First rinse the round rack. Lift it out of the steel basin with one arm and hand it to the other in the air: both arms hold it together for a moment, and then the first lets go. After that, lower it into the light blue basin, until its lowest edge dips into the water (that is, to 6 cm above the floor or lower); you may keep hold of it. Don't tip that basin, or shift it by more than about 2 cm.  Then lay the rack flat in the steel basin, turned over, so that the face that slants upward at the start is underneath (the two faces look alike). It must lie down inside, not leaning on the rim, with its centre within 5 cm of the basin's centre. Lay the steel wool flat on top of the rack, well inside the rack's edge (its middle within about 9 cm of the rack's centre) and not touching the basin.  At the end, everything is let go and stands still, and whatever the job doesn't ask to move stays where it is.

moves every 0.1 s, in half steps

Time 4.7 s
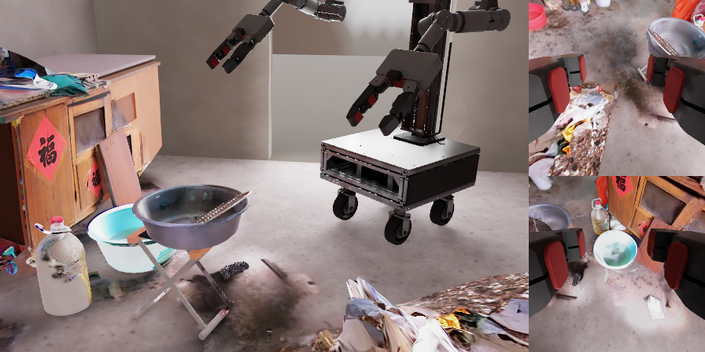C521 R452575785437565457441496580106e569523881 L580597621440566454440501580106e705525708 E500556

B505502500
R497488490 L507506500 B509504500
R496486489 L507506500 B514505500
R498492493 L506504499 B518506500
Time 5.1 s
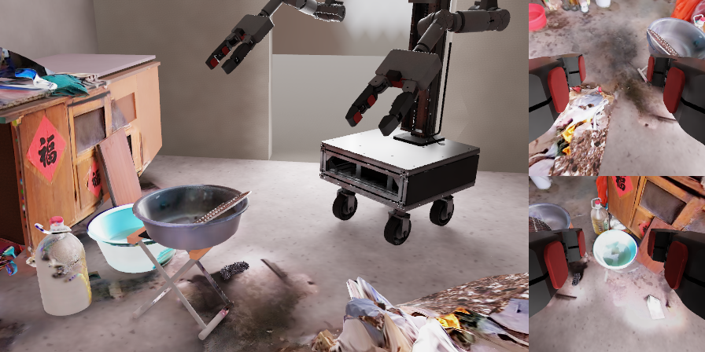C521 R451575784438565457441496580106e568523880 L579597620440566454440501580106e704525707 E500556

R498492493 B519507500
R498492493 B520507500
R499494494 B520507500
R500496497 B520507500
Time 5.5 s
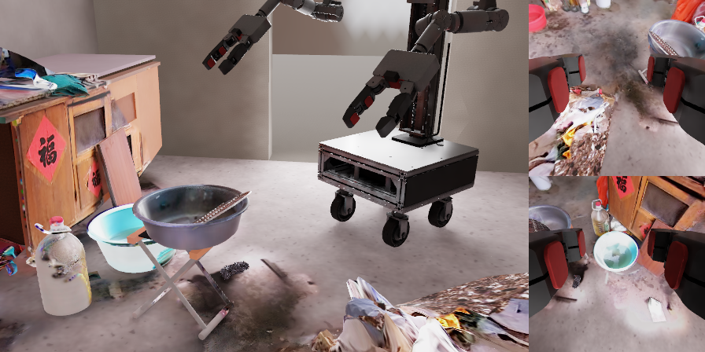C521 R448575780437565457441496580106e565523875 L576597616440566454440501580106e701525703 E500556

B520507500
B520507500
B519507500
B519508500
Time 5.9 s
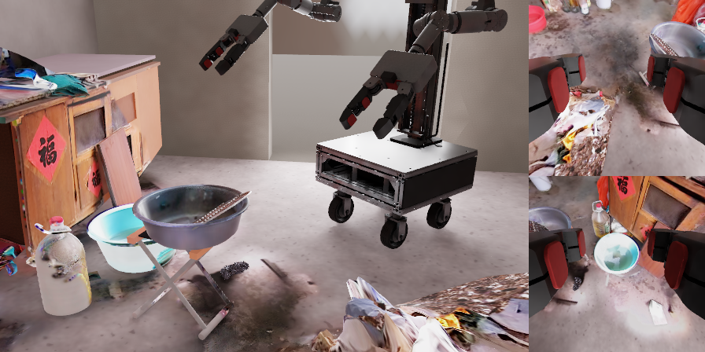C521 R446575776437565457441496580106e562523871 L573597612440566454440501580106e698525699 E500556

B519508500
B520508500
B520507500
B520507500
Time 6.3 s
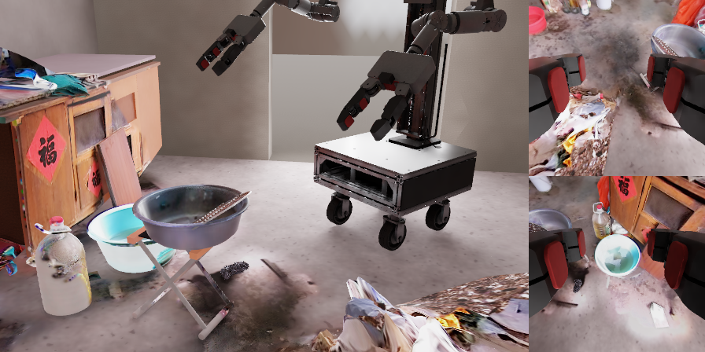C521 R443575772437565457441496580106e559523867 L571597607440566454440501580106e695525695 E500556

B520507500
B520507500
B520507500
B520507500
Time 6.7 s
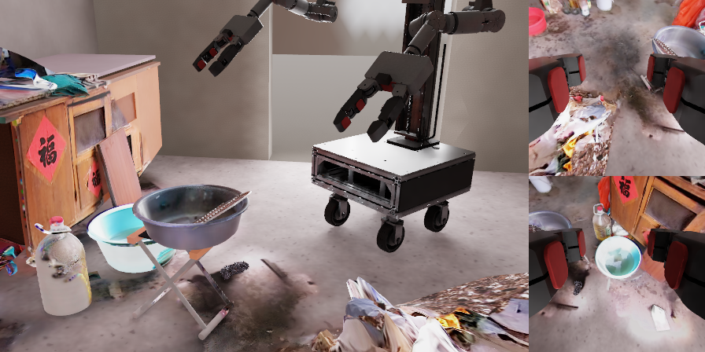C521 R440575767437565457441496580106e556523863 L568597603440566454440501580106e692525690 E500556

B519507500
B519507500
B519507500
B520507500
